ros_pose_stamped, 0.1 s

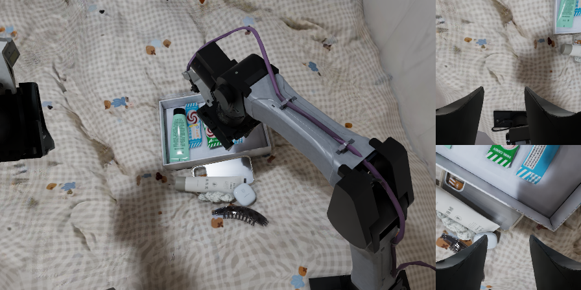R 343 -22 123, 13 12 -98, 57 -82 -2, 48. L 278 305 341, 49 0 -87, -1 -100 -1, 47. Camera 67 27 810, 36 -2 -93, -9 -100 -2
right_pose: {position: {x: 0.3428, y: -0.0222, z: 0.1230}, orientation: {x: -0.951, y: -0.295, z: -0.082, w: 0.037}}
right_gripper: {position: 0.0479}
left_pose: {position: {x: 0.2782, y: 0.3051, z: 0.3406}, orientation: {x: -0.967, y: 0.006, z: -0.255, w: 0.002}}
left_gripper: {position: 0.0468}

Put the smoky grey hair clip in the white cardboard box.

right_pose: {position: {x: 0.2606, y: -0.0163, z: 0.1383}, orientation: {x: -0.878, y: -0.465, z: -0.068, w: 0.088}}
right_gripper: {position: 0.0480}
left_pose: {position: {x: 0.2783, y: 0.3051, z: 0.3407}, orientation: {x: -0.967, y: 0.006, z: -0.255, w: 0.002}}
left_gripper: {position: 0.0463}
